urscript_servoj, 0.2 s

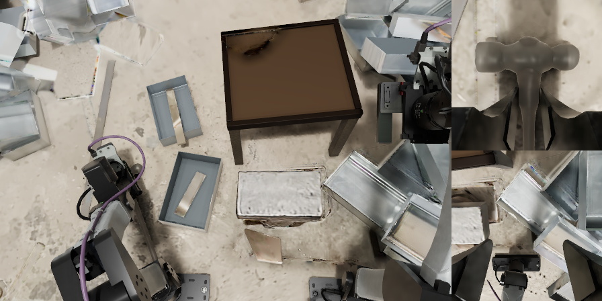R joints -12 86 111 -88 -5 -10, 274 -271 316, 45 -1 -89, -2 -100 0, 87. L joints 31 79 26 6 2 3, 263 369 27, 60 31 -74, 45 -89 -1, 26. Camera -9 -3 884, 40 10 -91, 4 -99 -10
servoj([-0.2096, 1.5053, 1.9290, -1.5368, -0.0872, -0.1772]) # right
rq_move(0) # right
servoj([0.5344, 1.3839, 0.4508, 0.0981, 0.0306, 0.0491]) # left
rq_move(179) # left

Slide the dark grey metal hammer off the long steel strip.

servoj([0.5338, 1.3890, 0.4418, 0.1262, 0.0430, 0.0488]) # left
rq_move(127) # left
